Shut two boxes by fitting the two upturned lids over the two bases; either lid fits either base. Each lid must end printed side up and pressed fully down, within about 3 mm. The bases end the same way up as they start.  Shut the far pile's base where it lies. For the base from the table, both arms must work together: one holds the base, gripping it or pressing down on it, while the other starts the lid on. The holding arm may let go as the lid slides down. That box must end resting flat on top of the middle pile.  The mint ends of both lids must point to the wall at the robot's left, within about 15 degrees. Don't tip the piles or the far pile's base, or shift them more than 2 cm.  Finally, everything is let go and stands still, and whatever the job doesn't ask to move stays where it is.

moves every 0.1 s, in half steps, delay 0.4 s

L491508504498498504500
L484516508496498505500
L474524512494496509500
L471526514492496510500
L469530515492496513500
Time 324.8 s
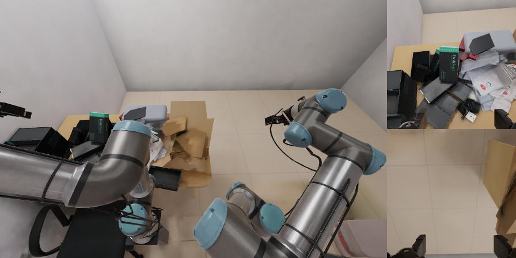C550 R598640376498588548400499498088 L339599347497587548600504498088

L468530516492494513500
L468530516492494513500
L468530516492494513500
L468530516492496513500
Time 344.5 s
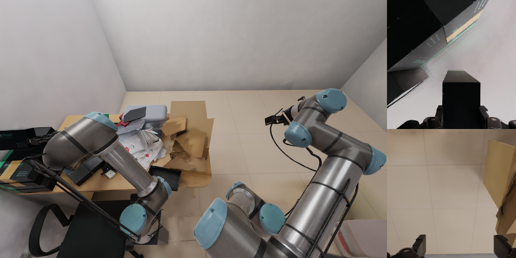C550 R598640376498588548400499498087 L278667369400500492505431428048

L488494544480500494490
L488494544482502495490
L487494542485502495490
L487496542485502495490
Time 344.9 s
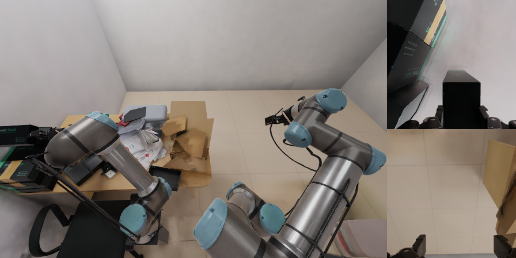C550 R598640376498588548400499498087 L277666374400501492502409459048

L487496539488500496490
L489498538488500496490
L490498535491500497490
L492498532491500497490
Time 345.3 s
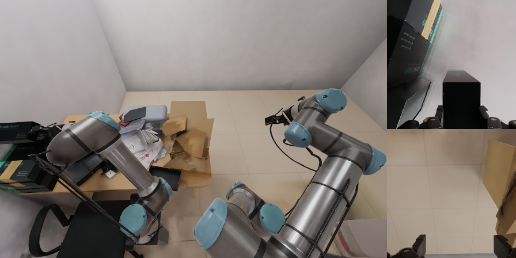C550 R598640376498588548400499498087 L276665379400503493500406467048

L491498527491500497490
L492498524491500497490
L494498523493500497490
L492502520493500497490
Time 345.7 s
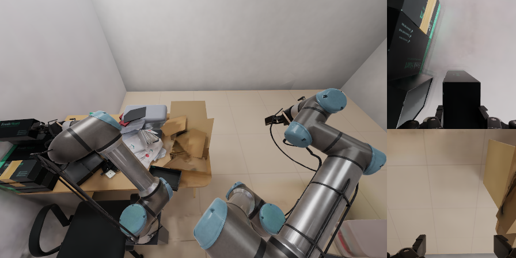C550 R598640376498588548400499498087 L274664383400504493499404471048

L492504517494500494490
L493508514494500494490
L494508513494500494490
L493508512494500494490
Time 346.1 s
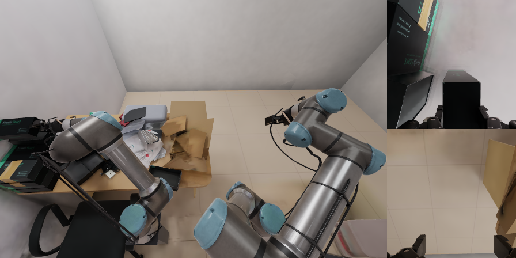C550 R598640376498588548400499498087 L273664386400505492497403475048

L495508510494500494490
L495508510495502496490
L496508508495502496490
L496508508
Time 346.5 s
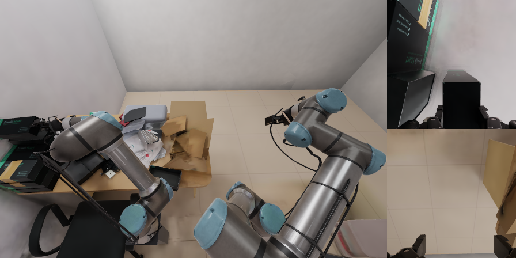C550 R598640376498588548400499498087 L273664388401507492495403477048

L496508508497500495490
L496506508
L496506508497500495490
L496506508
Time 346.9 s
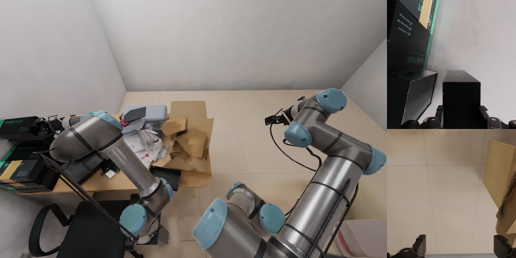C550 R598640376498588548400499498087 L272665389401509492493402479048

L496506508496500498490
L496504508
L496506508496500498490
L496506508
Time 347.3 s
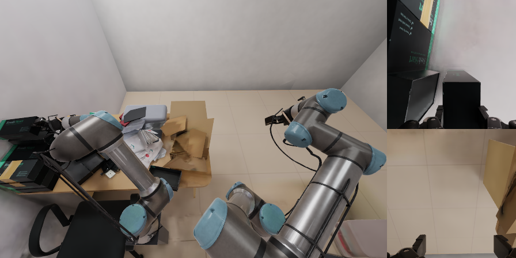C550 R598640376498588548400499498087 L272666389401510492491402481048

L497506507
L499504506
L499502503
hold
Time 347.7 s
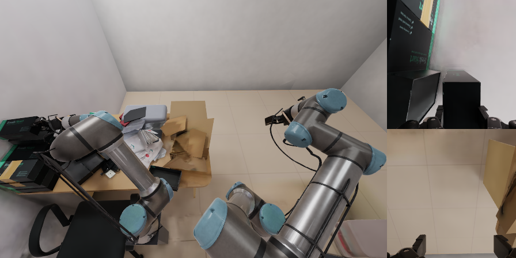C550 R598640376498588548400499498087 L271667390401511492491402482048

hold
L494506499499502498490
L489512498
L486518497498504497490
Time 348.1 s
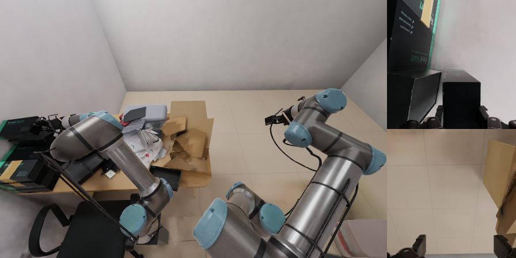C550 R598640376498588548400499498087 L271667390401511492490402483048

L487524494
L490522495
L492522496
L494522499
L497520499
L497522499
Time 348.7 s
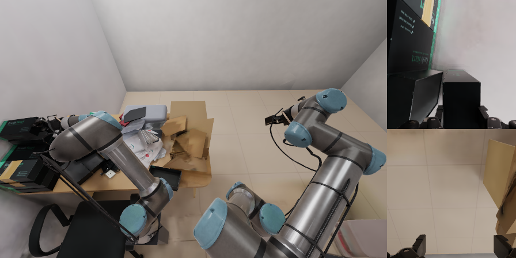C550 R598640376498588548400499498087 L270668390401512493489402483048

L499520498
L500520500
L500518500
L499514503
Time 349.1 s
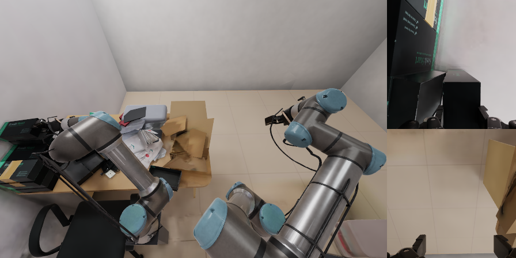C550 R598640376498588548400499498087 L269670390401513494488402484048

L499510506
L500508507
L499504510
L499502510
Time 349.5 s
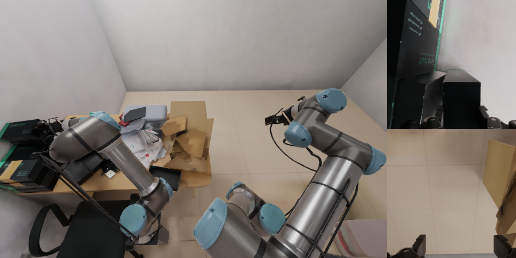C550 R598640376498588548400499498087 L269672390401513494488402484048

L499502510
L499502510
L499502510494500499490
L499502510489502498490
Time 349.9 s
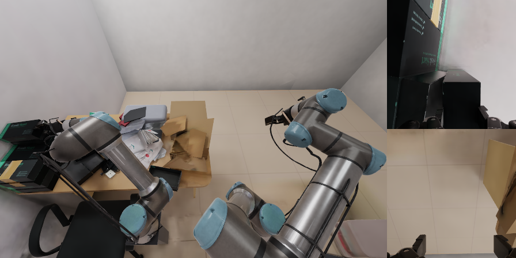C550 R598640376498588548400499498087 L269673390401513494488402484048

L498502508483502497490
L498502508480504494490
L498500508478504495490
L499500510475504495490
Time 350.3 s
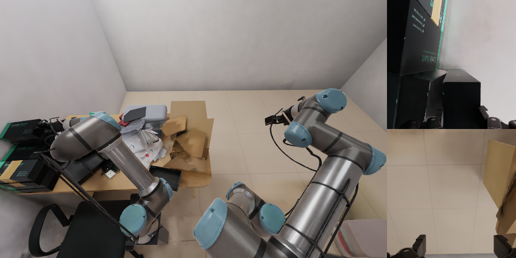C550 R598640376498588548400499498087 L269673391401513494488402484048

L497496507482504490490
L498494504488502486490
L498494501494502487490
L500496500499500491490
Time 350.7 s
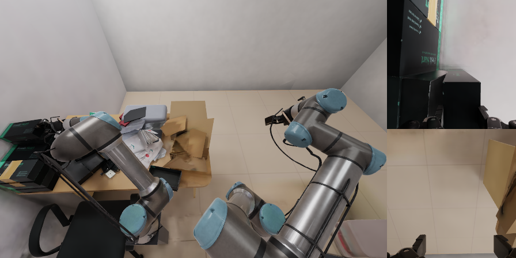C550 R598640376498588548400499498087 L269674392401515494486401493048

hold
hold
hold
hold
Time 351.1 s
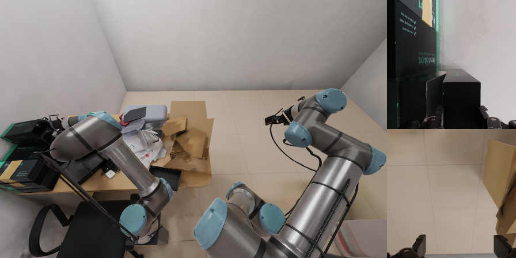C550 R598640376498588548400499498087 L268674393402519494481402499048

hold
hold
hold
L500502500
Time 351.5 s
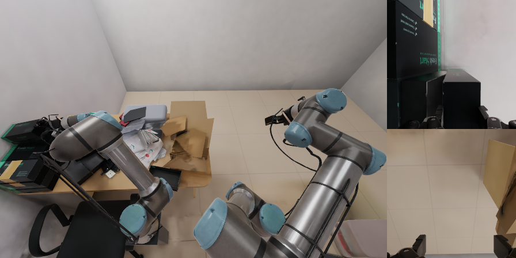C550 R598640376498588548400499498087 L268674393402520494480402499048

L500504500499500498490
L502506499
L502508499499500496490
L503508498
L503508498501500494490
L502508499
L502506499
hold
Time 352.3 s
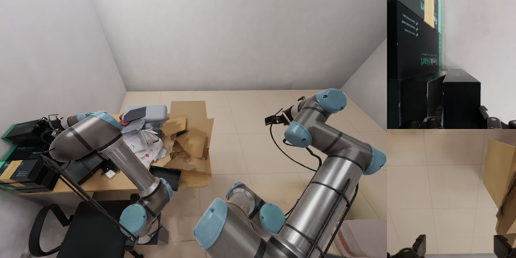C550 R598640376498588548400499498087 L269674392402521494479402499048

hold
hold
hold
R488500503498500501460 L500500500499500498516
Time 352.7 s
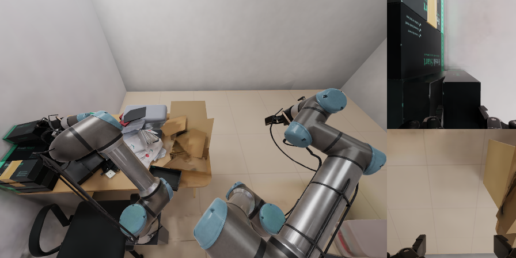C550 R598640376498588548400499498087 L269675392403523494477403498048

R478500507497500499460 L500500500499500498516
R466502510496500501460 L500500500499500498516
R461500514 L500500500500500500516
R457502514494502499460 L500500500500500500515
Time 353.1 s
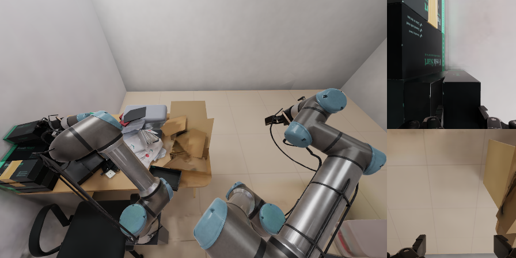C550 R598640376498588548400499498087 L269675392403523494477403498048

R455500515494502499465
R452500515493502500479
R460500512496502501481
R460500512496502501488 L503500501
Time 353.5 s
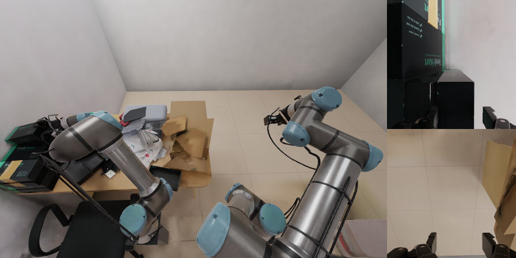C550 R594641377498588547400498498056 L269675392403524494476403499063

R460500512496502501500 L506500501
R457500514 L510500501
R455500515493502500500 L513498501
R453502516493500500500 L516498502
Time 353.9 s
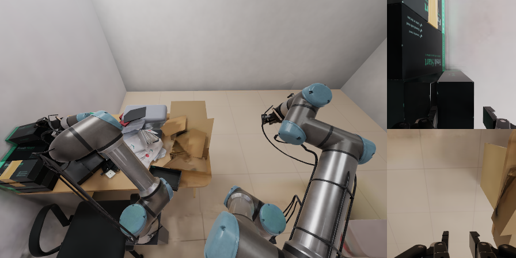C550 R589641379498589545400498499029 L269675392403524494476403499063

R453502516493500500500 L516500502
R453502516493500500500 L516500502
R460500512 L514500503
R460500512 L508502502501500497500
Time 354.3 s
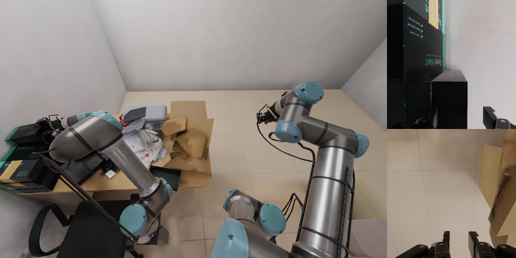C550 R584641380498590543400498500028 L270675392403524494476403498063

R460500512496502501500 L502504503500500493500
R457500514 L498506504501500490500
R455500515496502501500 L496506505501500487500
R455500515496502501500 L493508504500500486500
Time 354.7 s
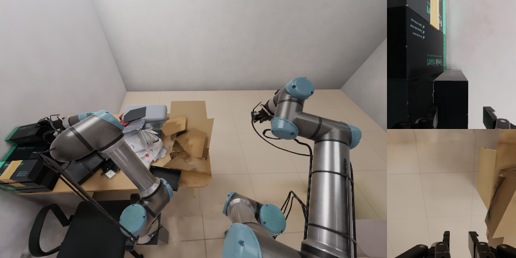C550 R578641382498592540400498500028 L272675392403524494476403498063

R452500515493502500500 L492506503502500484500
R452500515493502500500 L492506503502500484500
R460500512 L492504503501500487500
R460502512 L492504503501500487500
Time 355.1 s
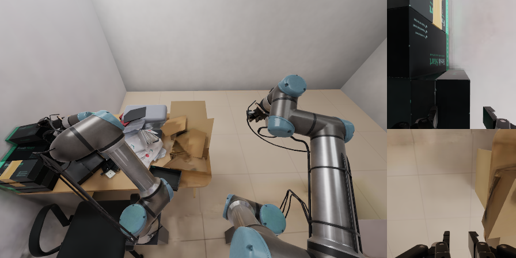C550 R573641383498592539400498501028 L272676393404527494473404498063

R459502510496500501500 L492504503501500487500
R457502511496500501500 L493504504500500486500
R454502514496502501500 L493506504502498484500
R453502512493502500500 L493506504502498484500
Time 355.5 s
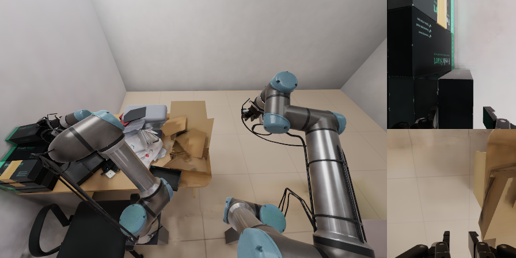C550 R568642385498593536400498501028 L271677393406533494467406498063

R453502512493502500500 L492506503502498484500
R453502512493502500500 L492506503502500484500
R459502510 L492504503501500487500
R461504509 L492502503501500487500
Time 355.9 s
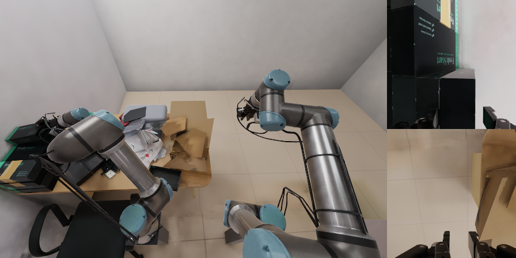C550 R564642386498594535400498502028 L270678393408538494462408498063

R458504509496500501500 L494502502501500487500
R457504507496500501500 L494500502500500486500
R453504509493502500500 L494500502500500486500
R452504507493502500500 L494500502502500484500
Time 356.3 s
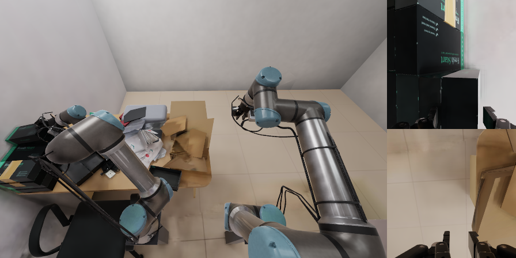C550 R558642388498595532400497503028 L270679394411545494456410497063

R452506507493502500500 L494500502502500484500
R452506507493502500500 L494502502502500484500
R461504506 L495500503501500487500
R460504505 L497500502501500487500
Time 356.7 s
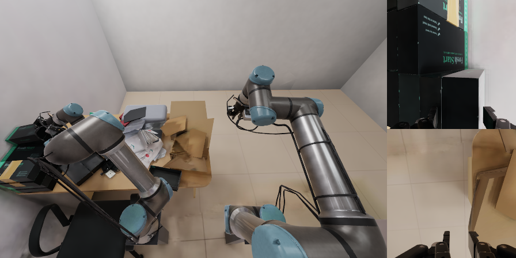C550 R552643389498595530400497503028 L269679394414550494450414497063

R459504503496500501500 L497500502501500487500
R456506502 L496498501500500486500
R454506504494500502500 L496498501502500484500
R452508503494502502500 L496498501502500484500
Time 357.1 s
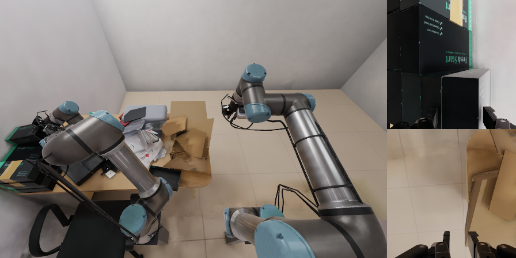C550 R547643390499596527400497504028 L268680394417555494445417496063

R452508503493502500500 L496498501502500484500
R450508504493502500500 L496498501502500484500
R459506503 L496498501501500487500
R461506502 L496500501502500492500
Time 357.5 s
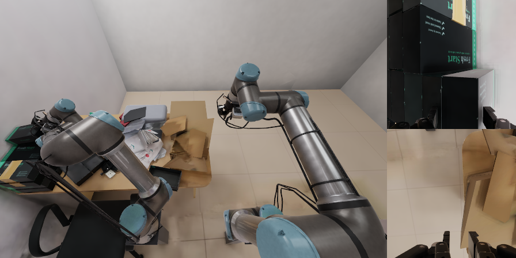C550 R542644390498597526400497504028 L268680394420560494440420496063

R460506500496502501500 L498502501
R457508500 L498504501
R454508499494502499500 L498506501
R451510499493500500500 L498506501
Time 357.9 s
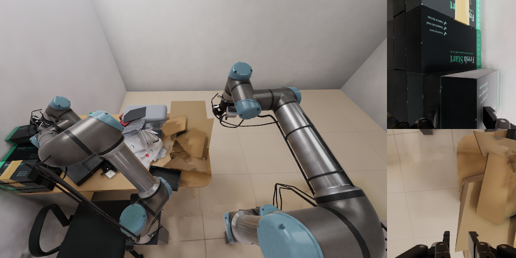C550 R536645391498597523400497505028 L268680394425566495434425496063

R451510499493500500500 L498508501
R451510499493500500500 L498510501498500501500
R460508500 L498512501
R458508499 L498512501
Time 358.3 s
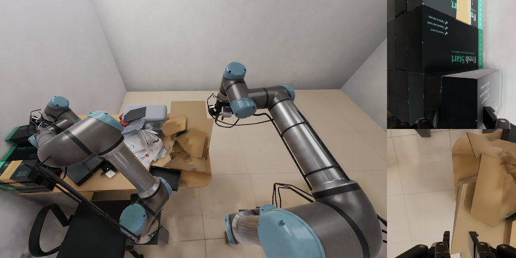C550 R531646390498598521400497506028 L267681394426567495433426495063

R458508499496502501500 L498512501
R457510497 L500514500
R455510496494502502500 L500514500
R453510495493502500500 L500514500499500503500
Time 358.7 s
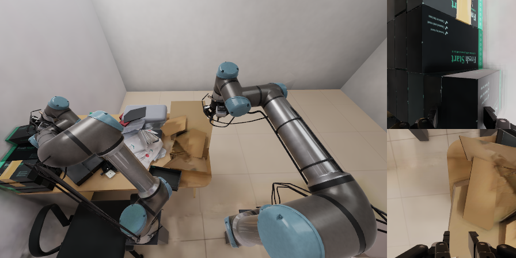C550 R525647390498598518400497506028 L267681394426567495434425495063

R452510496493502500500 L500516500
R451510494493502500500 L501518502
R457510497 L501518502
R457510497 L501518502
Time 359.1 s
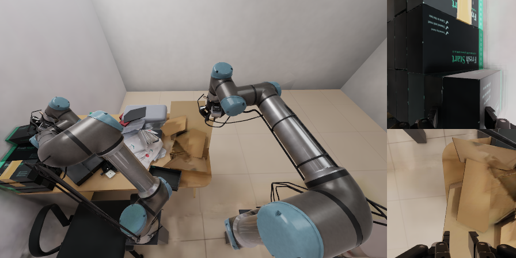C550 R520648390498599516400497506028 L267682394425566495434425495063

R457510497496500501500 L501516502499500503500
R455510496 L500516500498500504500
R453510495494500502500 L500516500497500507500
R452512496494502502500 L500516500497500507500
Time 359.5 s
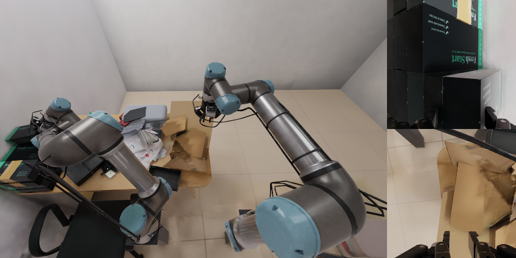C550 R515650390498599514400497507028 L267682394424565495435424495064

R452512496493502500500 L500516500497500507500
R452512496493502500500 L501516502498500508500
R457510497 L501516502497500507500
R456510495 L501516502497500507500
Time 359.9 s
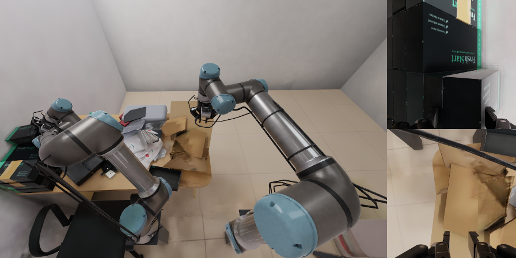C550 R509651389498599512400497507028 L267682394423563495437422495064

R456510495496500501500 L500516500497500507500
R453510495494500502500 L500516500497500507500
R453510495494502502500 L500516500497500507500
R452510496494502502500 L500516500497500507500
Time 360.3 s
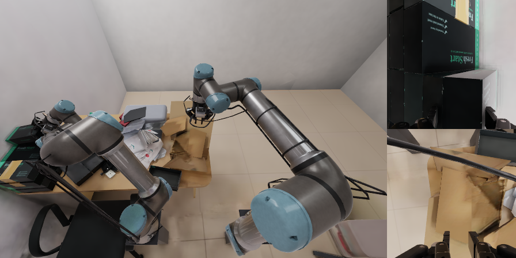C550 R504652389498600509400497508028 L267682394420560494440420495064

R452510496494502502500 L500516500497500507500
R452512496493502500500 L500516500498500508500
R457510497 L500516500497500507500
R456510495 L500516500497500507500
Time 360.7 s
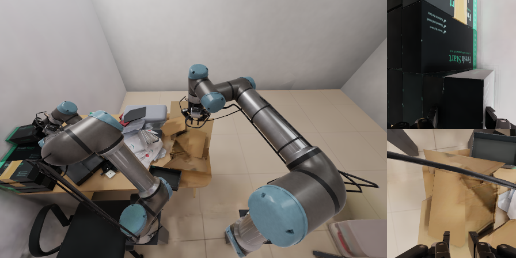C550 R499653388498600507400497509028 L267682394418557494443418495064

R456510495496500501500 L500518500497502507500
R453510495496500501500 L500518500497502507500
R453510495494500502500 L498518501497500507500
R452512496493502500500 L497518499497500507500
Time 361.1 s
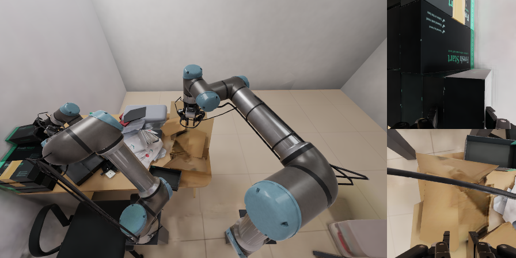C550 R493655388498600505401497510028 L267682394416554494447416495064

R452512496493502500500 L499518498497500507500
R452512496493502500500 L500518500497500507500
R457510497 L500518500
R459510496 L500518500
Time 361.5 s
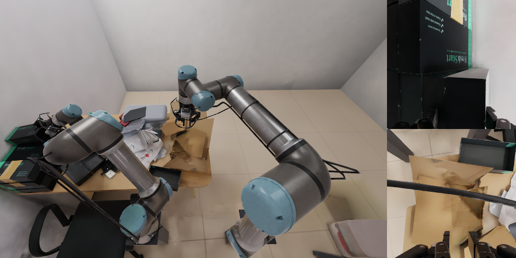C550 R489656387497600503401497510028 L267682394414551494449414496064

R462508496496500501500 L500518500
R462508496 L500518500
R463508495496500501500 L500518500499500496500
R466508496 L502518499
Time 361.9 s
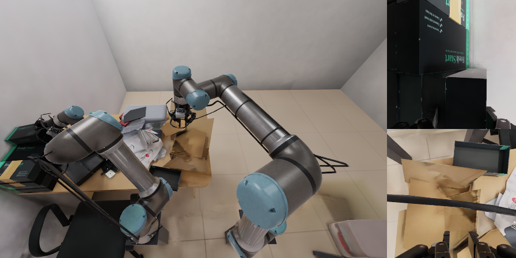C550 R483657387497600500401497511028 L266682394412547494453412496064

R469508496 L502518499
R472506497496502501500 L502518499498500494500
R475506498 L502518499498500494500
R477506498 L503518501498502494500
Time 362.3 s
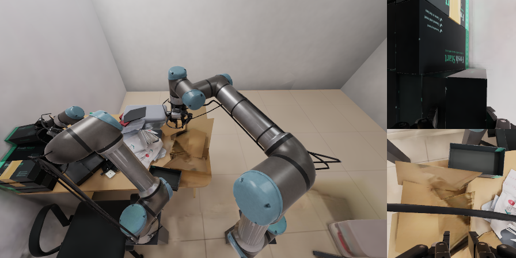C550 R478658386497600498401497511028 L266682394412546493454411496064

R479504497 L501518502
R482504498 L501518502
R482504498 L501518502
R484504498497500499500 L501520502
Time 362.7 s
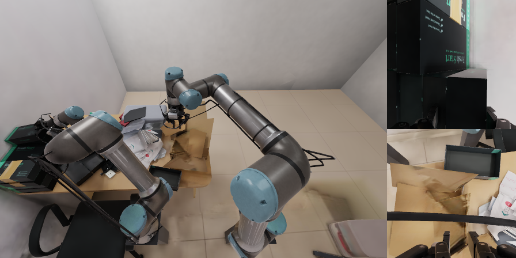C550 R475659386497600497401497511028 L266683394412547494453412495064

R484504498 L502520499
R487504499 L502520499
R487504499 L502520499
R490502499 L502518499497500495500
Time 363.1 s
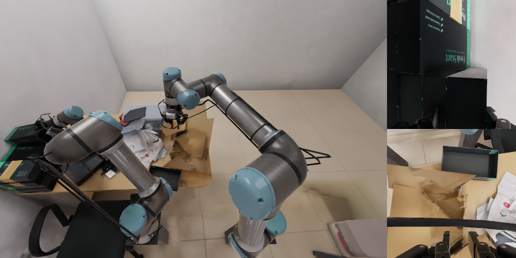C550 R473659386497600496401497512028 L266683394412548494452412495064

R490502499 L500518500497500495500
R492502498 L500518500497500495500
R494502499 L503520501498500487500
R494502499 L506522501499500477500
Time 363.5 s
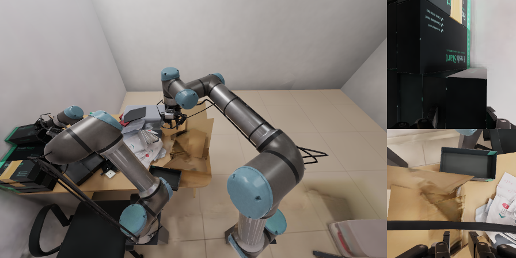C550 R471660386497600496401498512028 L266683394412548494452412495064

L508524502501500468500
L508524502501500468500
L510526501500500464500
L510526501500500464500
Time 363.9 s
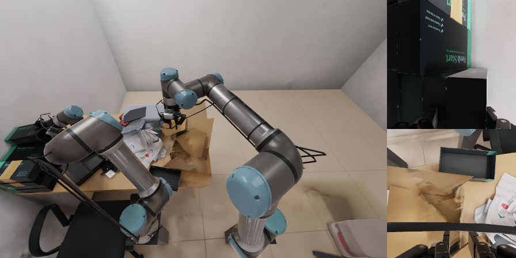C550 R470660385497600495401498512028 L267683394413549494451413496064

L512528500500500460500
L512528500500500464500
L504510499501500476500
L503500501501500487500
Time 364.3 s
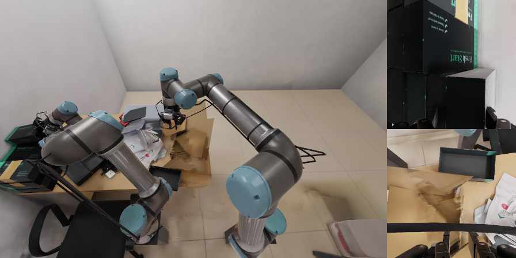C550 R470660385497600495401498512028 L267683394419559494441419495064

L500498500500500493500
hold
hold
hold
